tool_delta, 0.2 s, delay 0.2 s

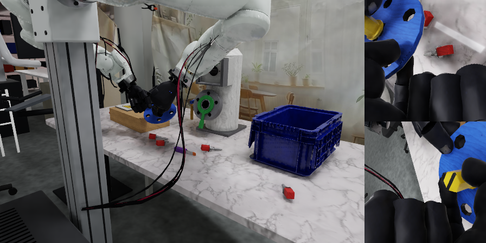R -91 220 936, -22 60 77, 77 -37 51, 16, tips -10 -143 194, -1 -160 185, -30 -138 94, -13 -136 83, 2 -128 80. L -119 239 982, 63 22 -75, 16 91 39, 5, tips -23 160 179, -15 160 172, -29 139 86, -18 136 76, 1 130 70. Camera 371, 0 29 96, 100 0 0

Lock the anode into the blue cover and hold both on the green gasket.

R496500505500500500484t500500500i500500500 L500500500500500500495t499500500i500501500
